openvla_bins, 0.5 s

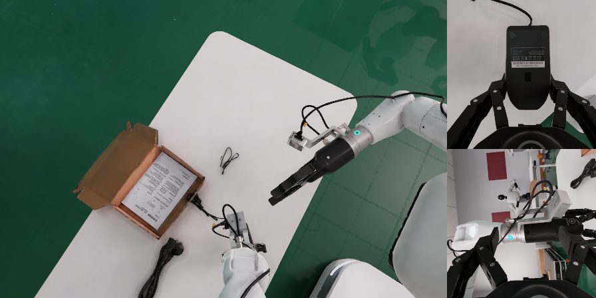R 120 125 916, -83 54 -14, 6 34 94, 87. L 64 300 1103, 6 17 98, 97 -23 -2, 59. Camera 1191, 0 -29 -96

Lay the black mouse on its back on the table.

128 128 127 129 128 128 217 128 130 134 128 128 129 43
